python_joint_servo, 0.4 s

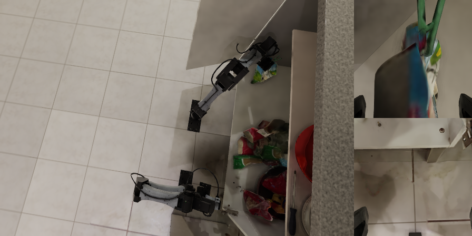R joints -1 14 24 -66 -1 0, 132 -230 132, 56 0 -83, 0 -100 -1, 97. L joints 53 121 96 -31 19 1, 370 622 149, 59 22 -78, 63 -73 26, 88. Camera -85 -6 1169, -3 18 -98, 99 17 0
right.servo_j([-0.017, 0.249, 0.421, -1.146, -0.010, -0.008])
right.gripper.move(0.097)
left.servo_j([0.923, 2.120, 1.680, -0.535, 0.339, 0.021])
left.gripper.move(0.088)

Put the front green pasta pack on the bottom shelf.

right.gripper.move(0.098)
left.servo_j([0.949, 2.015, 1.656, -0.609, 0.330, 0.043])
left.gripper.move(0.089)
